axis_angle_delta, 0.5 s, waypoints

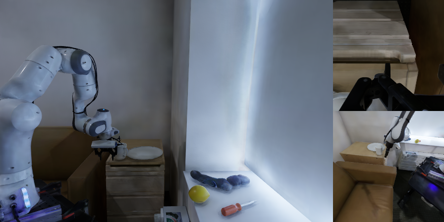R 545 219 70, 17 17 -97, -66 75 2, 72. Camera -204 -845 563, 78 61 -14, 61 -79 1

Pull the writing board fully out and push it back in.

position: -4.2 -4.3 4.6; rotation: -0.80 -0.46 0.38 0.9; gripper: 8.9
